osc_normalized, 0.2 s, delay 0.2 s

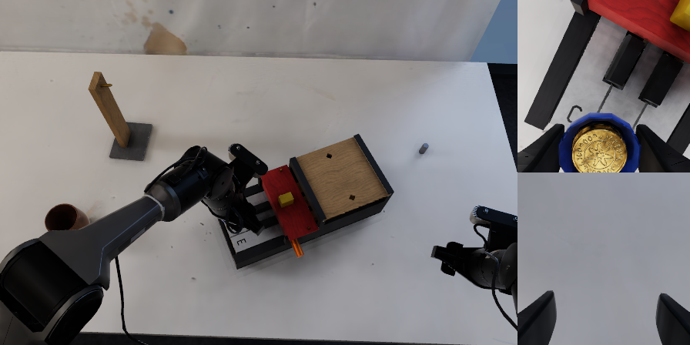R 206 -363 119, 28 -10 -96, -31 -95 1, 70. L 302 66 110, 11 -12 -99, -65 -76 2, 50. Camera -7 6 875, 46 2 -89, 3 -100 0

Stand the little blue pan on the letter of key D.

[0.000, 0.000, 0.000, 0.000, 0.000, 0.000, -0.39, -0.008, -0.008, -0.021, 0.003, 0.002, -0.003, 0.11]
